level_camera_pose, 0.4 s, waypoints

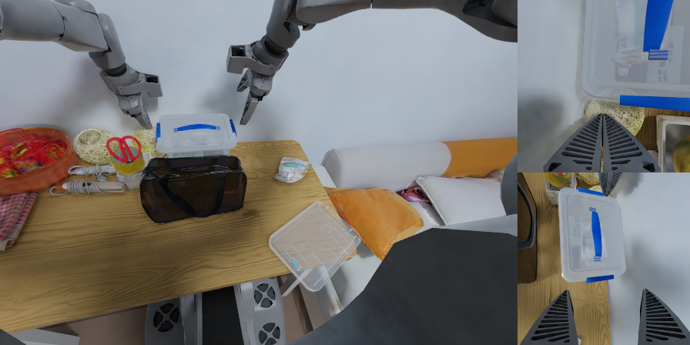R -7 369 636, -27 90 35, -16 -40 90, 118. L -342 506 647, 2 96 27, 31 25 -92, 0. Base. Head -15 49. Camera 633, 10 73 67, 99 -14 0
R498592409473590535484460590118 L414626412502596527531525408000 B500500500 E500500

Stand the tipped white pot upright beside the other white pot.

R498592409473590535484460590120 L412626410502596527531525408000
